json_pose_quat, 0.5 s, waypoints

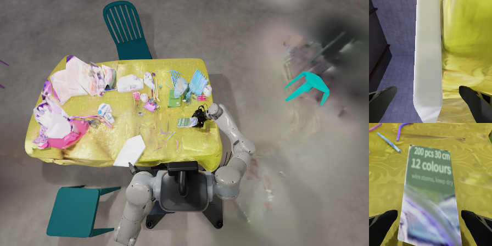R 474 -90 37, 1 64 -77, 100 -2 0, 82. L 169 387 17, 84 55 -1, -1 -1 -100, 82. Camera -19 -15 1275, 37 0 -93, -5 -100 -2
{"right": {"position": [0.474, -0.090, 0.037], "rotation": [0.239, -0.670, -0.659, -0.243], "gripper": 0.082}, "left": {"position": [0.169, 0.387, 0.017], "rotation": [0.619, -0.625, 0.337, -0.336], "gripper": 0.082}}

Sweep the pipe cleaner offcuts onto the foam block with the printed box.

{"right": {"position": [0.474, -0.085, 0.031], "rotation": [0.239, -0.671, -0.659, -0.243]}, "left": {"position": [0.176, 0.392, 0.018], "rotation": [0.619, -0.625, 0.335, -0.336]}}
